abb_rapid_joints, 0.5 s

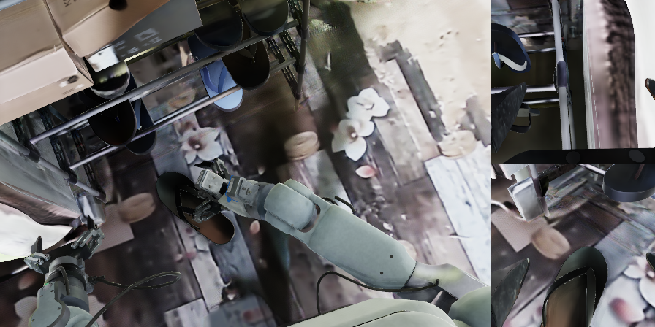R joints -63 76 -9 96 2 -33 -16, 410 114 182, 47 62 -62, 80 -61 -1, 101. L joints 39 4 44 -132 90 9 43, 376 360 321, 71 8 -70, -11 99 0, 101. Camera 159 53 1339, 22 -7 -97, -31 -95 0
T_ROB_R: MoveAbsJ [-62.7,75.7,-9.3,95.6,1.7,-32.6,-16.2], vmax, fine, tool0;
T_ROB_R: g_MoveTo 100.8;
T_ROB_L: MoveAbsJ [38.7,3.9,44.0,-131.6,90.4,9.1,43.2], vmax, fine, tool0;
T_ROB_L: g_MoveTo 100.9;

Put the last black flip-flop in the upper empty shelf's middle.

T_ROB_R: MoveAbsJ [-53.2,69.6,-29.4,95.9,30.1,-35.5,12.9], vmax, fine, tool0;
T_ROB_R: g_MoveTo 101.4;
T_ROB_L: g_MoveTo 101.4;
